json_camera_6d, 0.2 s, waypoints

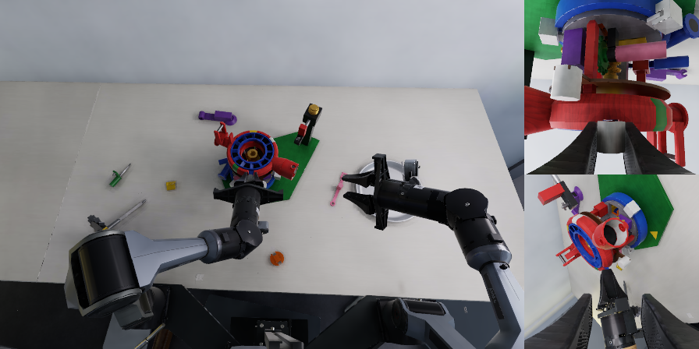R 193 27 678, -69 -16 71, 16 92 36, 35. L -30 9 785, 4 -55 83, -100 -2 3, 18. Camera 871, 0 -42 -91
{"right": {"position": [0.193, 0.027, 0.678], "rotation": [0.705, -0.361, 0.611, 0.159, 0.919, 0.360], "gripper": 0.035}, "left": {"position": [-0.030, 0.009, 0.785], "rotation": [0.000, 0.836, 0.549, -0.999, -0.021, 0.033], "gripper": 0.018}}

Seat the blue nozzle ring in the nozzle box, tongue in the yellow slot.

{"right": {"position": [0.193, 0.027, 0.678], "rotation": [0.705, -0.361, 0.611, 0.159, 0.919, 0.360], "gripper": 0.035}, "left": {"position": [-0.030, 0.012, 0.787], "rotation": [-0.015, 0.824, 0.566, -0.999, -0.033, 0.022], "gripper": 0.003}}
